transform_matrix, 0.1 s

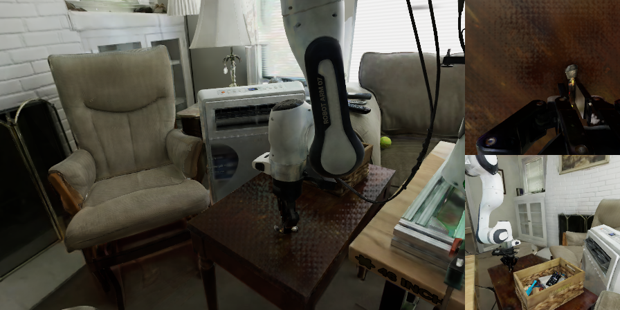R 328 207 16, 0 -1 -100, -79 61 -1, 16. Camera -20 682 523, 68 -59 -44, -68 -73 -7
matrix: -0.609 -0.793 -0.001 0.328 -0.793 0.609 -0.009 0.207 0.008 -0.005 -1.000 0.016; gripper: 0.016

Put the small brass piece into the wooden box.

matrix: -0.618 -0.786 -0.002 0.328 -0.786 0.618 -0.009 0.207 0.009 -0.004 -1.000 0.037; gripper: 0.000
